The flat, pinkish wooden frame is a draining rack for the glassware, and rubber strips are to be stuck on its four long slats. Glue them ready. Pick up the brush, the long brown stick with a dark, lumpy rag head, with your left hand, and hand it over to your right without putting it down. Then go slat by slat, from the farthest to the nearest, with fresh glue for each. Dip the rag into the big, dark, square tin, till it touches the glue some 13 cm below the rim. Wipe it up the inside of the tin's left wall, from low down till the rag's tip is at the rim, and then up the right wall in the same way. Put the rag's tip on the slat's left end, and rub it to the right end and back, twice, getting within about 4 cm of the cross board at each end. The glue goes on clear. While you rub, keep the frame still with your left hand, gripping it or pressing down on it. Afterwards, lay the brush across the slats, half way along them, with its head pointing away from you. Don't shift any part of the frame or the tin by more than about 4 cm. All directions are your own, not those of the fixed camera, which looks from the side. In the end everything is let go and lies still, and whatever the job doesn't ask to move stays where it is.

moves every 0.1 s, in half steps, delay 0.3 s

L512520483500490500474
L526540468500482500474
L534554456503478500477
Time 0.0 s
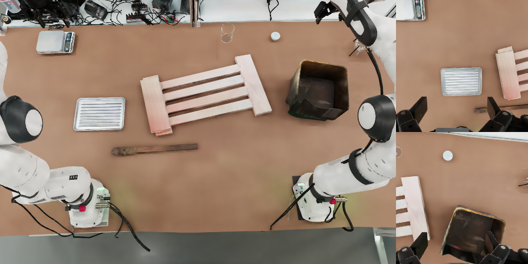C571 R625715441505600507599494512087e628657316 L363701422504600494600496501088e364657310

L532552456503478500486
L530550457503478500495
L531552459501478502500
L533552457501478502500
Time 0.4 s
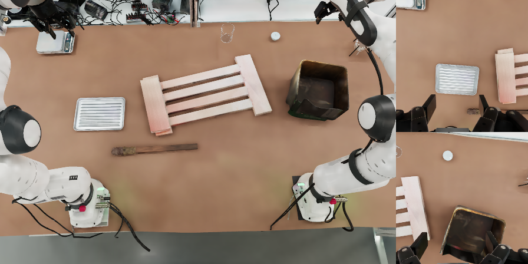C571 R625715441505600507599494512087e628657316 L368708416504600494599497513063e365655302

L531552459503478500500
L530552460503478500500
L530552457503478500500
L533550457501478502500
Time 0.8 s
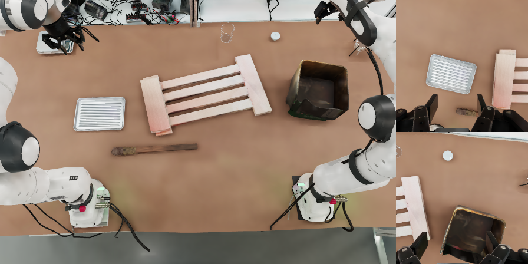C571 R625715441505600507599494512087e628657316 L374719408504600495596497529061e368653291

L531550459503476500500
L531552459503476500500
L531552459503478500500
L531550459501478502500
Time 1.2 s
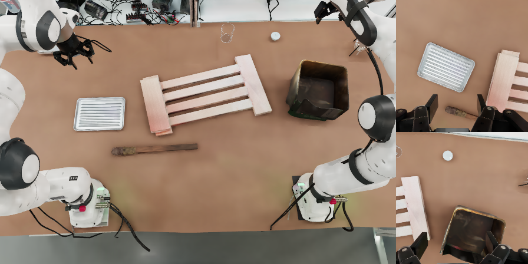C571 R625715441505600507599494512087e628657316 L381729399504600497589498545061e370653281

L531550459501478502500
L531550459501478502500
L531550459503478500500
L531550459503478500500
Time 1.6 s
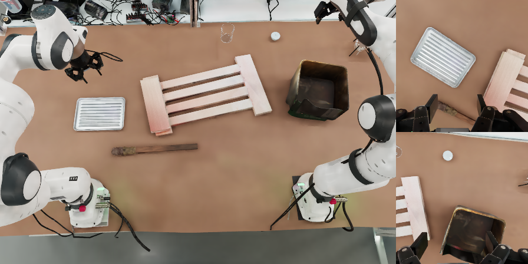C571 R625715441505600507599494512087e628657316 L387740390504600498581498559061e372653273

L531550459502478499500
L531552459500478500500
L531550459501476502500
L531550459501476502500
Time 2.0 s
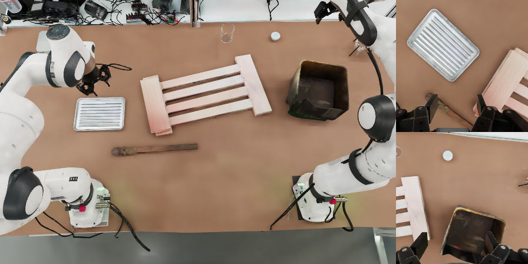C571 R625715441505600507599494512087e628657316 L393749383503600499572498570061e374654267

L531550459503478500500
L530550460501478502500
L530550460501478502500
L531550459501478502500
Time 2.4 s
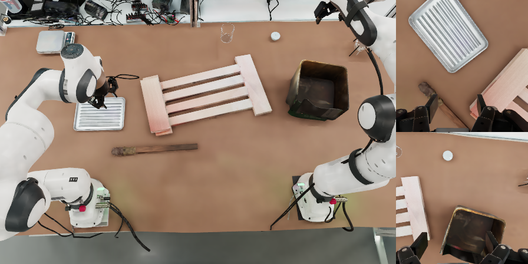C571 R625715441505600507599494512087e628657316 L399759374503600499559499581061e376655262

L531550459503478500500
L531550459501478502500
L532550460501478502500
L531550461500476500500
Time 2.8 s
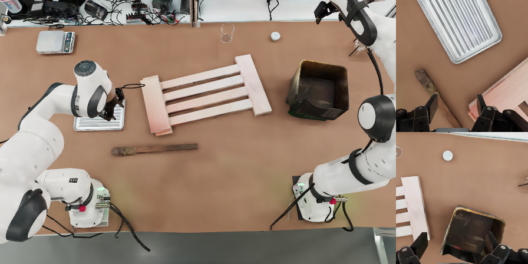C571 R625715441505600507599494512087e628657316 L406770366502600499545500589061e377656259

L532552460502476499500
L530552460500478500500
L532552460501478502500
L532552460501478502500
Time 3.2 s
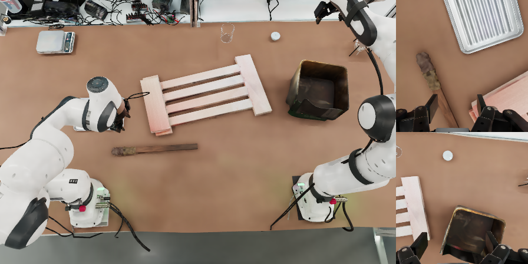C571 R625715441505600507599494512087e628657316 L412780357501600500529500596061e379657257

L532550463501480502500
L527542467500482500500
L522534473500484500500
L517528479500488500500
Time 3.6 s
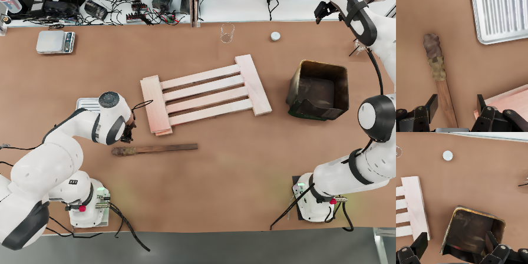C571 R625715441505600507599494512087e628657316 L419792348500600500511500599061e380657259

L512524483500490500500
L507512492
L504512495500496500500e510502500
L507510492500494500500
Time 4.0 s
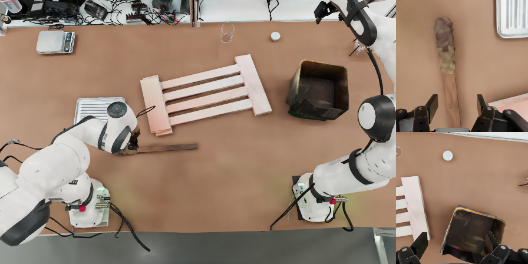C571 R625715441505600507599494512087e628657316 L424798342500600500501500600061e382656262

L508512491
L508510494502496499500
L507512492502494499500
L506512491
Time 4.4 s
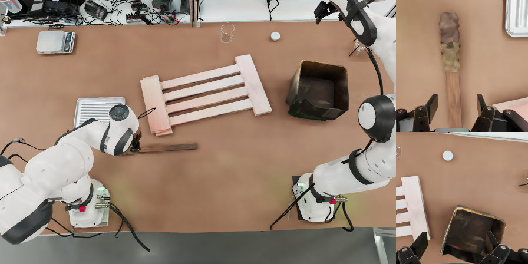C571 R625715441505600507599494512087e628657316 L425800340500600499497501600061e383656263

L505510494501496502500
L503506498
hold
hold
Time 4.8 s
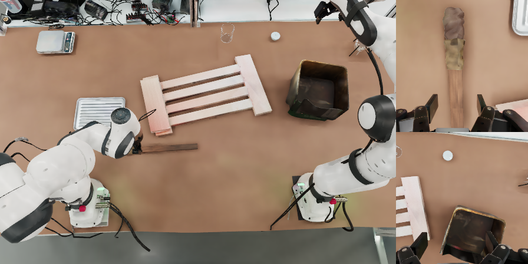C571 R625715441505600507599494512087e628657316 L426802338500600500494500600061e384656264

hold
L500514500
L502528496
L502544496
L500544497
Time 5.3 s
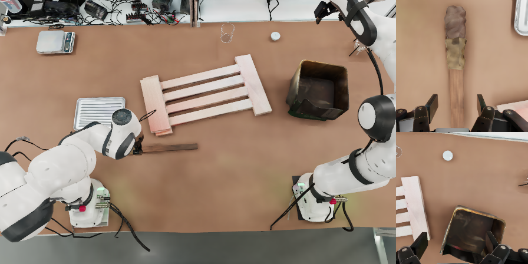C571 R625715441505600507599494512087e628657316 L426803338500600500493500600061e384656266

L499538498
L499530498
L499524498
L502520499
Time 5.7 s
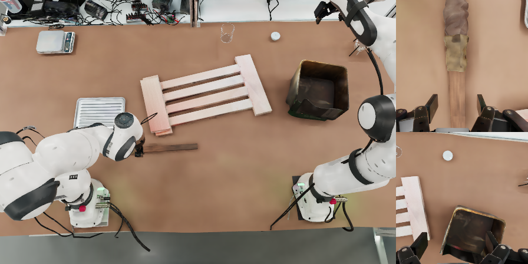C571 R625715441505600507599494512087e628657316 L427811337500600500493500600061e385655278

L502518499
L499516498500498500500
L499510498
L498514497e548508474
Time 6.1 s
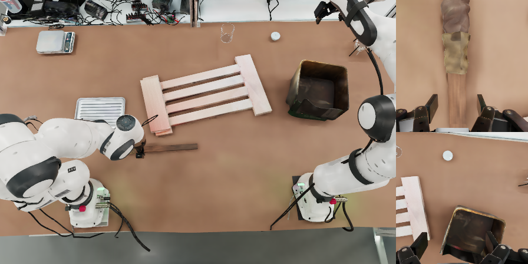C571 R625715441505600507599494512087e628657316 L427815337500600500493500600061e385655289

L499518498
L498514501
L498506501499500498460
L500500500499500498460
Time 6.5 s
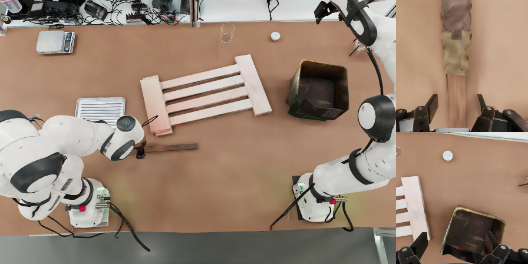C571 R625715441505600507599494512087e628657316 L427818337500600500492500600061e386656292

L499500498500500500460
L498500497500500500460
L496500498498500501460
L497500500500500500470
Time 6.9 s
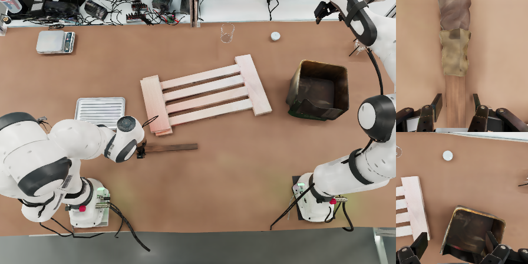C571 R625715441505600507599494512087e628657316 L427819337500600500492500600048e390656290

L499500498500500500472
L500500497500500500472
L500500497500500500472
hold
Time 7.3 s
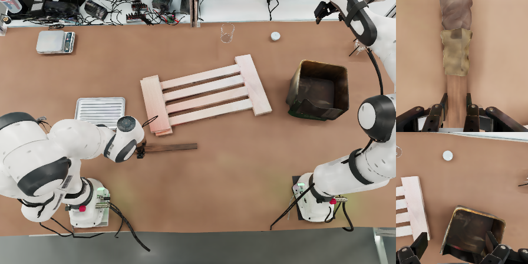C571 R625715441505600507599494512087e628657316 L427819337500600500493500600028e390656290

hold
hold
hold
hold
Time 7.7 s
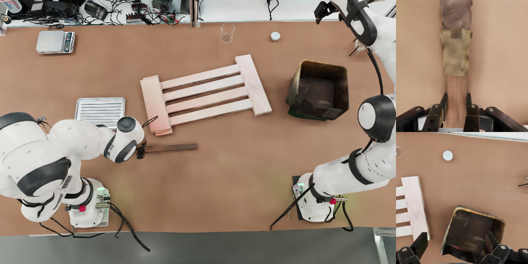C571 R625715441505600507599494512087e628657316 L427819337500600500493500600028e389656290

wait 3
R484504492503496500474 L500490500
R466508485506494501474 L500478500
R444512472510490503476 L501454502
R439514466512490503487 L499436508e499496373
R439518466512488503500 L508412514503504500490e514504313
R439518469512488503500 L532390529505508496490e503506319
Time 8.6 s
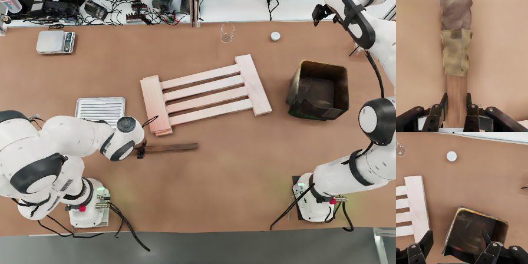C571 R620716439504599510599495516069e628656313 L427817337500600500492500600028e386655290

R437518470511488504500 L549382538500512490490e484508357
R436516468511490504500 L554388544497514487490e478506406
R437516467511490504500 L539428548498514494490
R437518470512488506500 L516476553498512501490
